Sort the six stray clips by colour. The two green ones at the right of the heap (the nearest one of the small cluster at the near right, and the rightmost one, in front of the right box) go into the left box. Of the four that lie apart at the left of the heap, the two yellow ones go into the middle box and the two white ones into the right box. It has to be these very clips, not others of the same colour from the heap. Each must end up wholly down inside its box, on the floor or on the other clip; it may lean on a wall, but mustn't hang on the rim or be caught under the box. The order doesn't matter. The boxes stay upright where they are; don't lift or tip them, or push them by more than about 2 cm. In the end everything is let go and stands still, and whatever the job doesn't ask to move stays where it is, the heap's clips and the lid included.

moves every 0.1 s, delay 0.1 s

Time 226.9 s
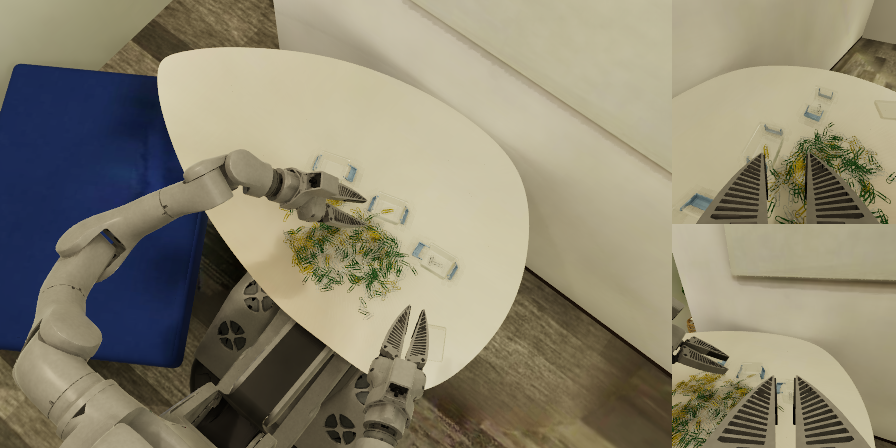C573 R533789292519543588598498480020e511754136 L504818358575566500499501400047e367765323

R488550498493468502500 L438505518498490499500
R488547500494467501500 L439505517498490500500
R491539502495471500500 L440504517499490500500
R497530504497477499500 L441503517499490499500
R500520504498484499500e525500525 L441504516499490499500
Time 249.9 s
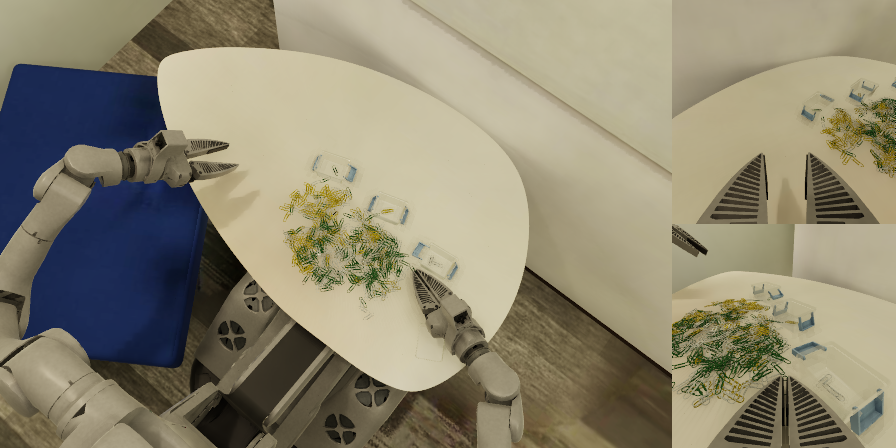C573 R545841322462549578590499544003e539764187 L438815387572561533542500409047e331764290

R511486479
R509486483
R505489491
R501492498
R500493501
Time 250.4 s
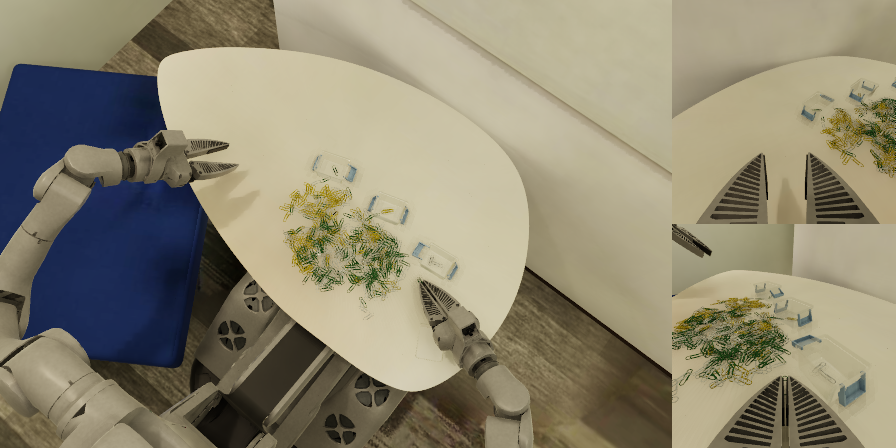C573 R548838315462550578590499544003e540761182 L438815387572561533542500409047e331764290

R499494502
R499494503
R499494503
R499494503
R499496502
R499498501
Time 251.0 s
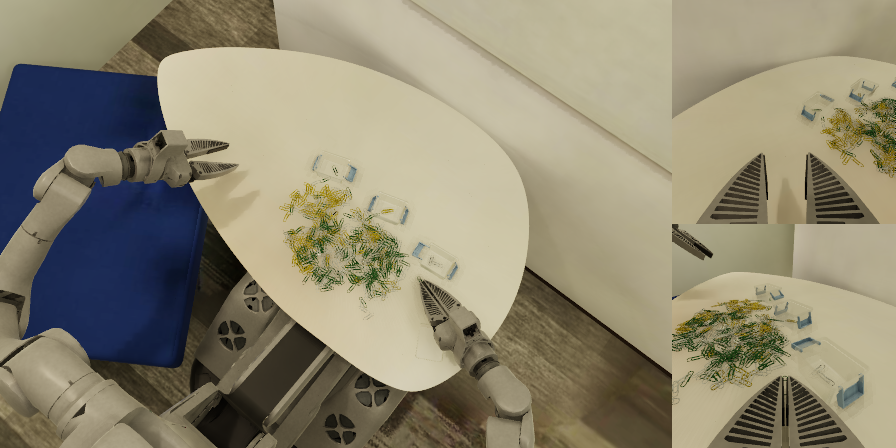C573 R548837316462549578589499545003e540761182 L438815387572561533542500409047e331764290

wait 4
R498499502
R496498503
R492496508498501499500
R489495512
R484492517498501498500
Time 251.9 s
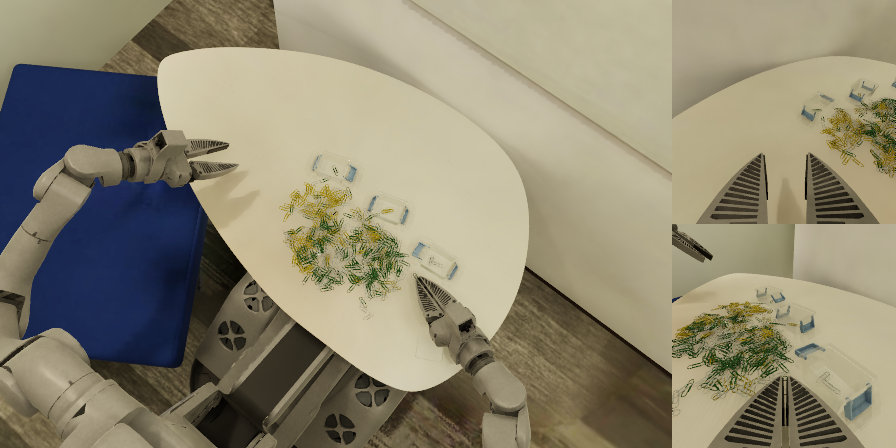C573 R544835319462550578590499544003e540760183 L438815387572561533542500409047e331764290

R480492521497501498500
R475490526496501498500
R472488531496501498500
R469487534497501498500
R469486536497501497500e499506525
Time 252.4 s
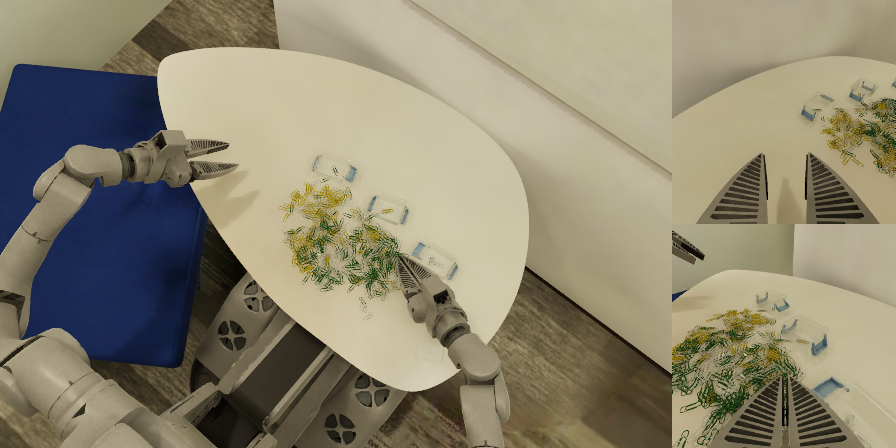C573 R532831332466556576591500541003e542759189 L438815387572561533542500409047e331764290

R469486537496501497500e498508531
R466493534495501498500
R469491535496501499500
R472488537497501498500
R476491536497501498500
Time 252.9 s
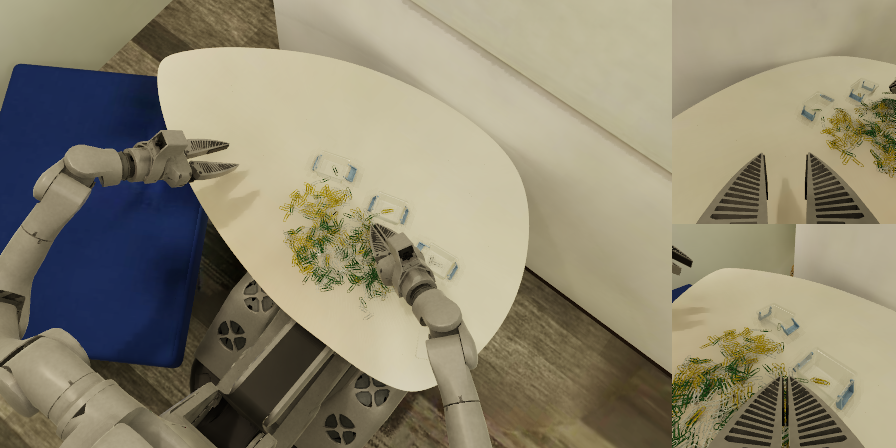C573 R517826352470563572592500539003e540761207 L438815387572561533542500409047e331764290

R477492535497501498500
R480494533497501498500
R481495532497501498500
R483496530497501498500
R483497528498501498500e481501535
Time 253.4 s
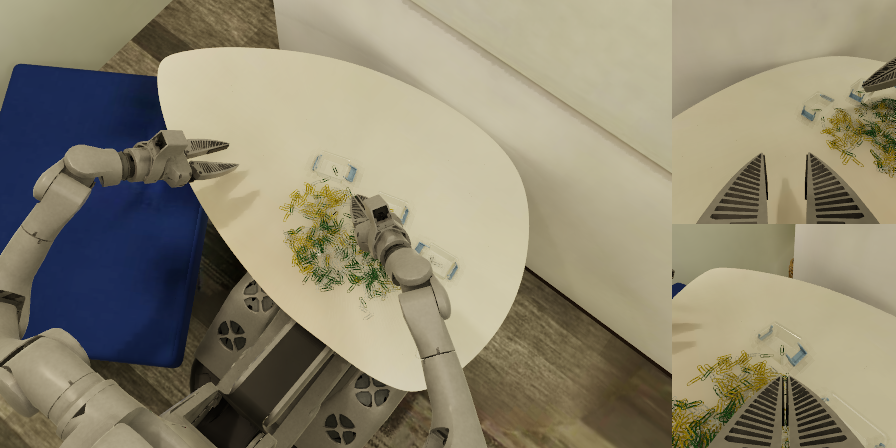C573 R508823367473567569593500537003e535761225 L438815387572561533542500409047e331764290

R485499526498501498500e480500532
R485501525497501498500
R488500524497501498500
R489499523498500498500
R491501520498500498500
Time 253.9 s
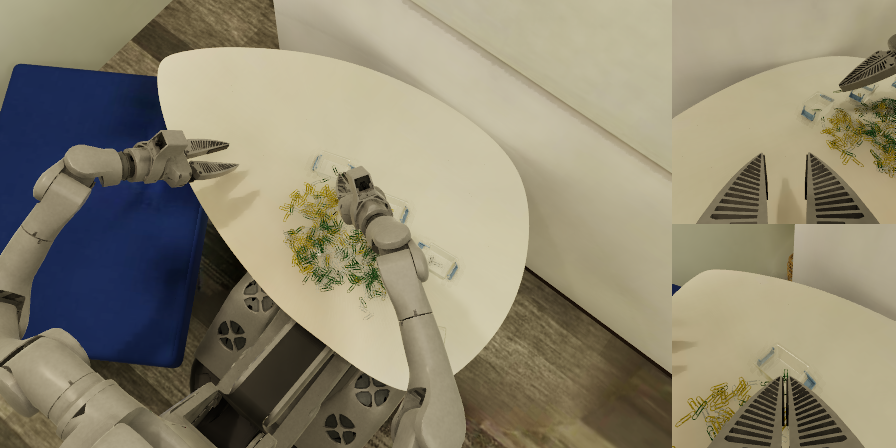C573 R501823380475570567594500535003e526760240 L438815387572561533542500409047e331764290

R491502519498500498500
R493503517498500498500
R493503515498500498500
R495503512
R496502509
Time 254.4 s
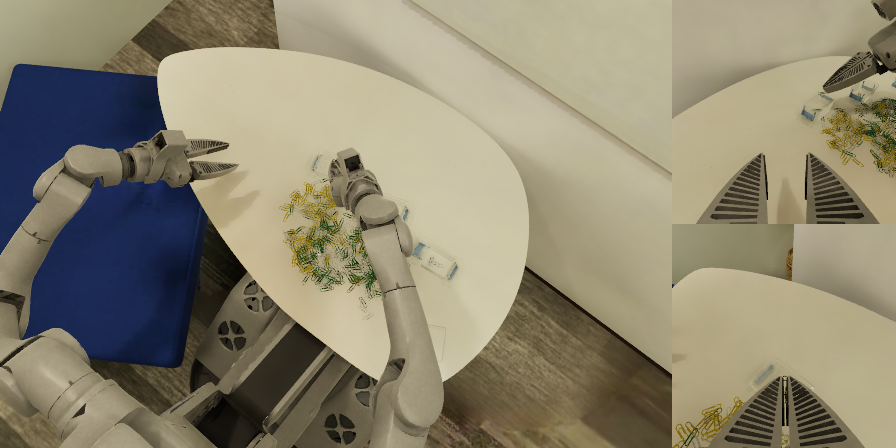C573 R498824388476572565594500534003e518756249 L438815387572561533542500409047e331764290

R499502506
R500502504499500498500
R501501502
hold
R503502498
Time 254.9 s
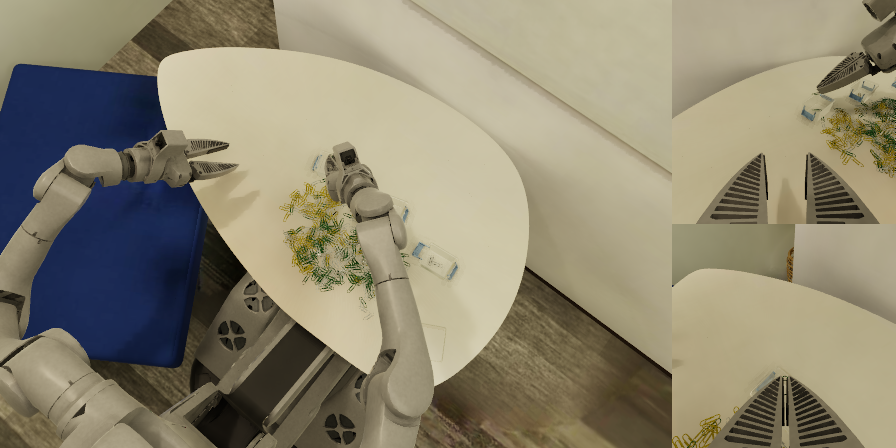C573 R496824390476572565594500534003e515755252 L438815387572561533542500409047e331764290

R504502498
R504502499
R503501499
R502501499
hold
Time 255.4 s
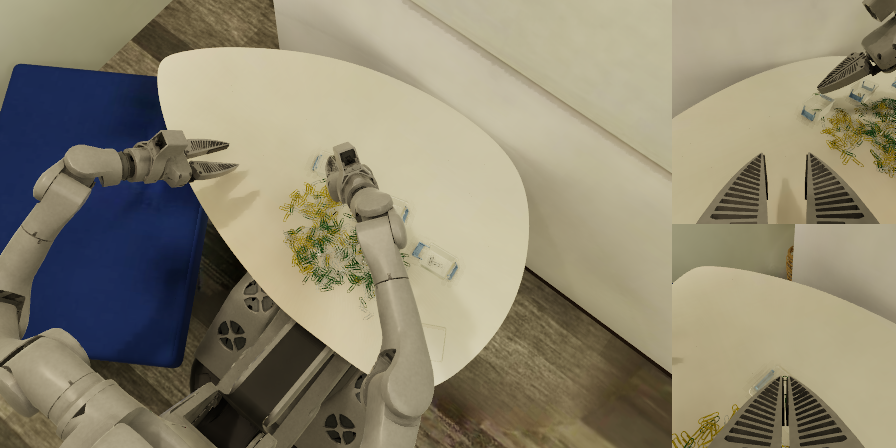C573 R497825390477573565594499534003e515755252 L438815387572561533542500409047e331764290

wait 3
R501505500
R501510500
R499513500
R496515500
R496512500
R496508499
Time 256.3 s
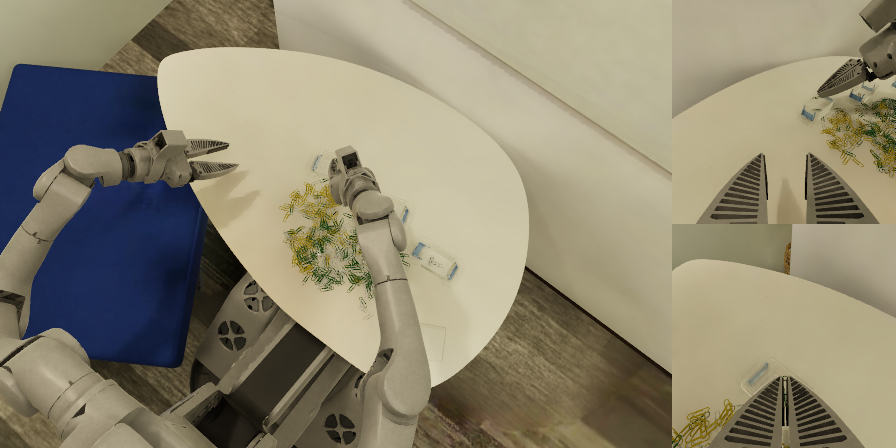C573 R499830390478573565594498534003e514756252 L438815387572561533542500409047e331764290

R496504499500500501510
R496503500500500501510
R497501500500500501506
R497501500
R496501500
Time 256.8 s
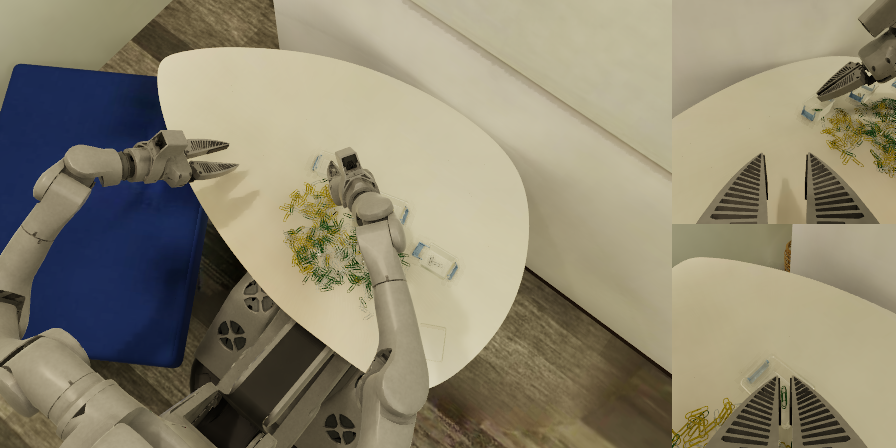C573 R498831390478573565594499534011e514757252 L438815387572561533542500409047e331764290

R496501500
R497496500
R498492500
R501486498501500500510
R504481497501501500510
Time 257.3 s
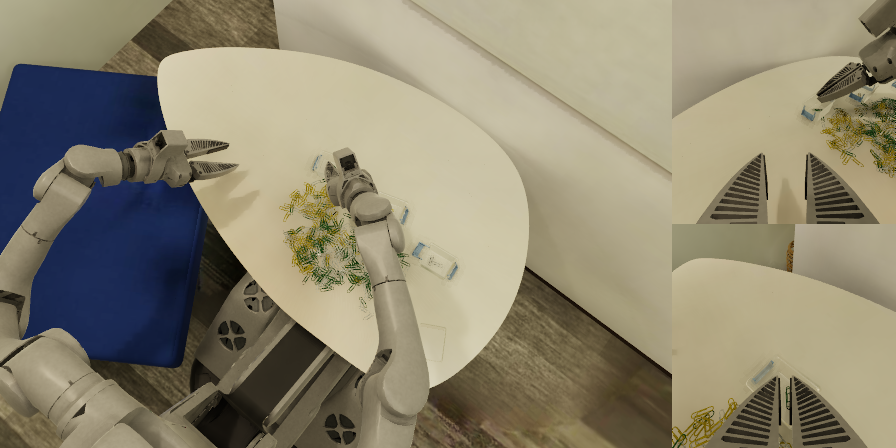C573 R497829389477573565594499534015e515757251 L438815387572561533542500409047e331764290

R507482490501502500533
R508484485501502500529
R510491476500503501515
R512494470501504501500
R515495461501505501500
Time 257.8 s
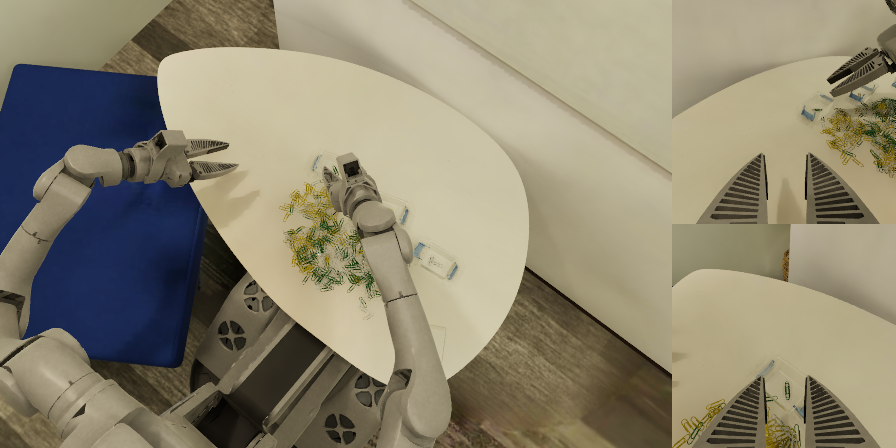C573 R500821381480571568595499530046e524760241 L438815387572561533542500409047e331764290

R517495454501506501500
R520495447501507500500
R521496441501507500500e515522442
R522496437502507500500e511521436
R519499432501508501500
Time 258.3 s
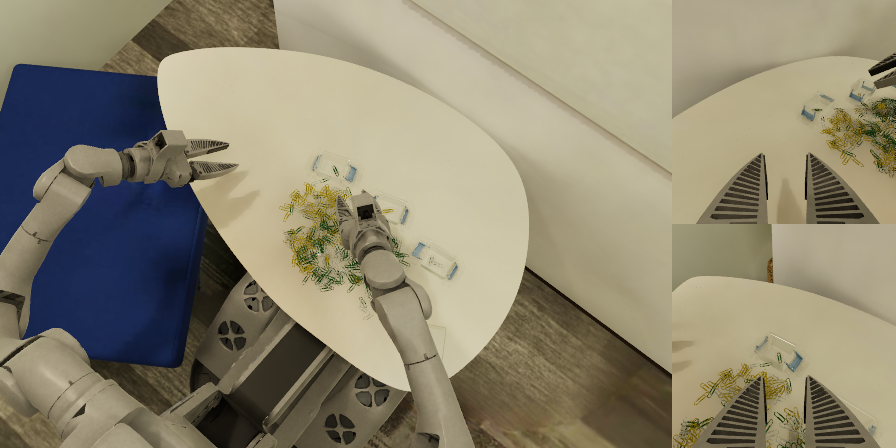C573 R509814356487567573598498519046e533767216 L438815387572561533542500409047e331764290

R518500438501507501500
R517500445501506500500
R513499462500505500500
R508501475500503500500
R505499489
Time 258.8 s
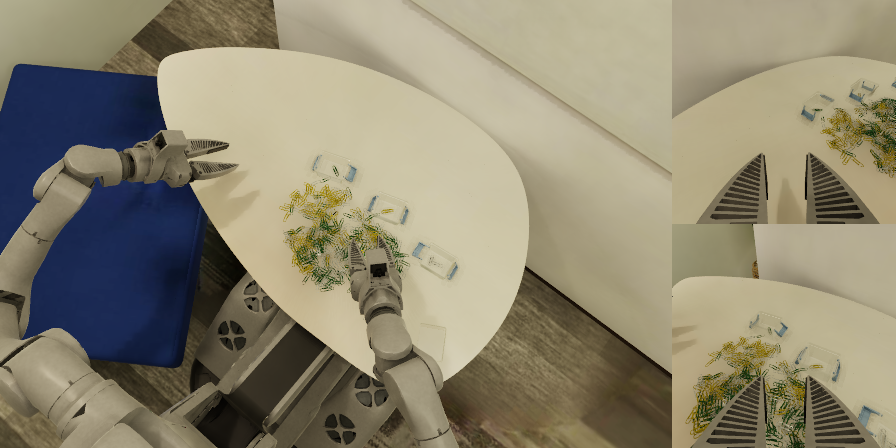C573 R515812334494565576600499509046e536769193 L438815387572561533542500409047e331764290

R502501495
hold
R499498500
R500497501
R500497501
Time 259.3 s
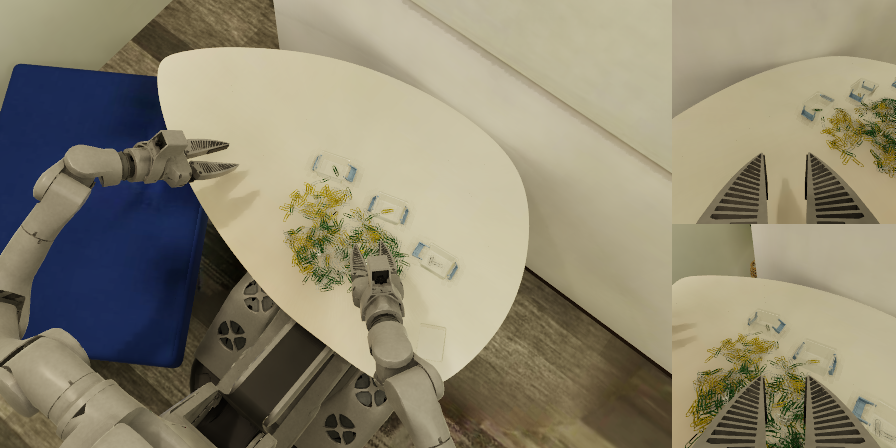C573 R516813332494565576600499509046e536769190 L438815387572561533542500409047e331764290

hold
hold
hold
hold
hold
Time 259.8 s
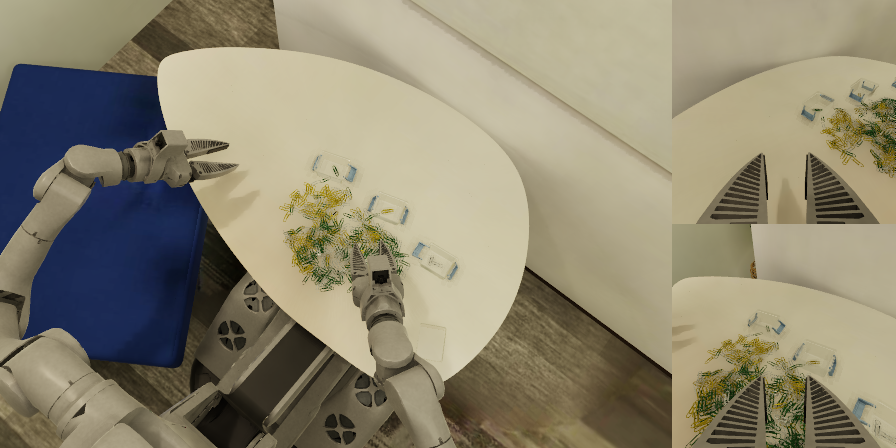C573 R516812332494565576600499509046e536769190 L438815387572561533542500409047e331764290

hold
hold
hold
hold
hold
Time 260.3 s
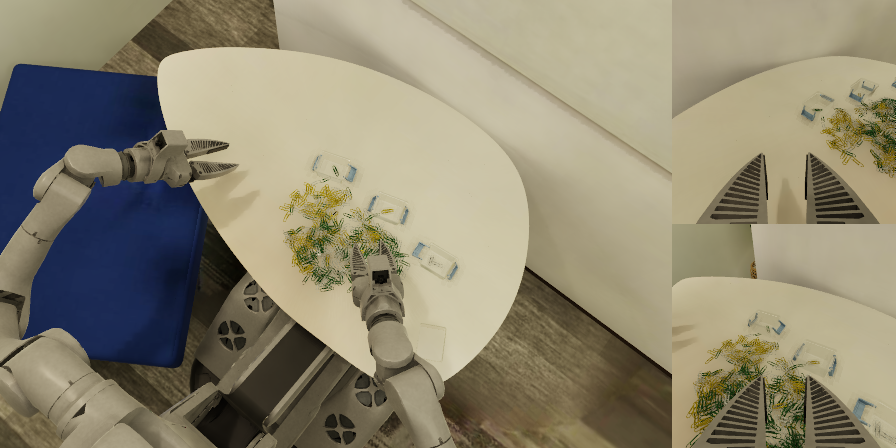C573 R516812332494565576600499509046e536769190 L438815387572561533542500409047e331764290

hold
hold
hold
hold
hold
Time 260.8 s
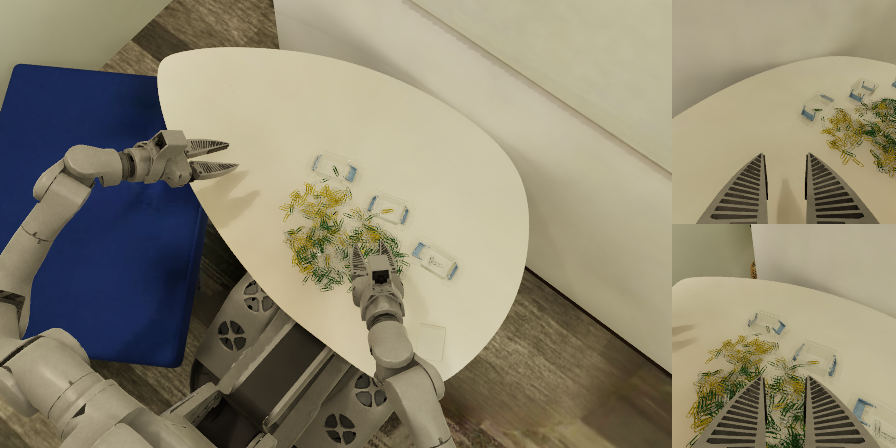C573 R516812332494565576600499509046e536769190 L438815387572561533542500409047e331764290

done
